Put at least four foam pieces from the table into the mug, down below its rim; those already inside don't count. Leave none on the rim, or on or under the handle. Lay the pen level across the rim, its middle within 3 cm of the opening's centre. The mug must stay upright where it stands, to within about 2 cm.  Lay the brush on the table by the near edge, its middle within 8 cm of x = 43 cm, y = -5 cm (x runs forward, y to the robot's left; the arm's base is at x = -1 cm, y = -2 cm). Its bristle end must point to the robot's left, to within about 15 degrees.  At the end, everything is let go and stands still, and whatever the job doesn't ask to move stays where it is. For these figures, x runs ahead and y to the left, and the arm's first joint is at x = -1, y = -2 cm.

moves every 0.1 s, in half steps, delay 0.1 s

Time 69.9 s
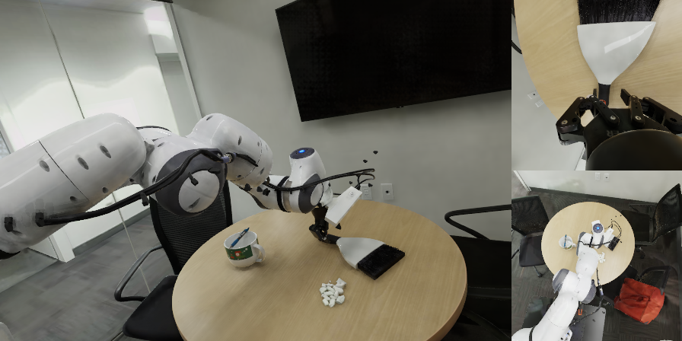C514 R537629475518593533422533447060e457522371

R510520517
R506504515
R503496512
R500494511
R497496508
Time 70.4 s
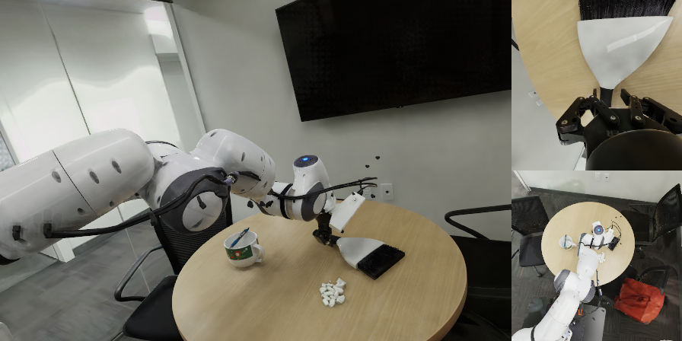C514 R539632476519592535423536447060e457529372

R496502502
R497504497
R501514497
R505520502
R506524504
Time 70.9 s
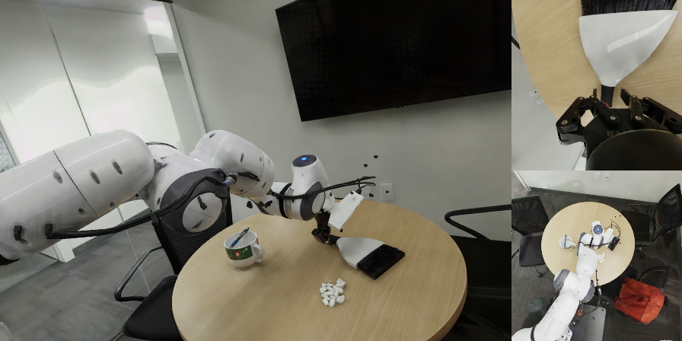C514 R539633478519592535424536447060e456530372

R505524507
R504520509
R503516507
R505510507
R504508505
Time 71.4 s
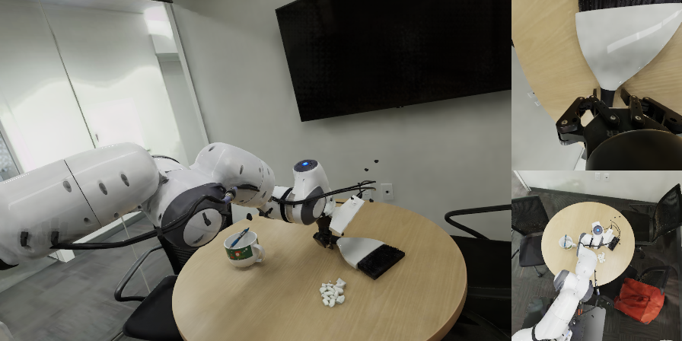C514 R539637478519592535424536446060e454536373

R503504503
hold
hold
R496498502
R496498502
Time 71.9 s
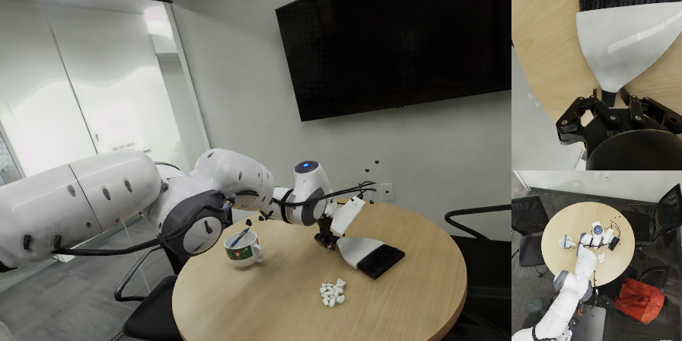C514 R540637479520592534424536446060e453539374

hold
hold
hold
hold
hold
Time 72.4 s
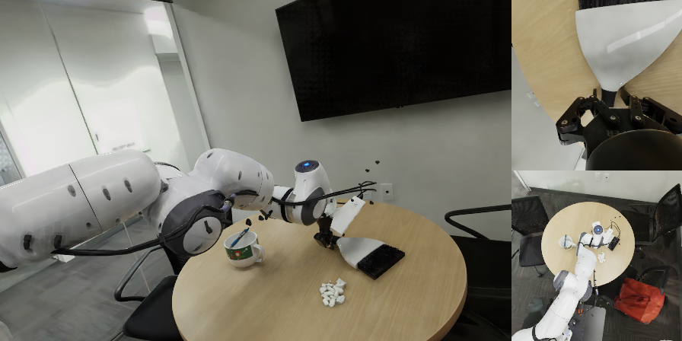C514 R540637479519592535423536447060e453539374

R500500500500500500460
R500502500500500500460
R500502500500500500460
R500500500500500500460
R500500500500500500464
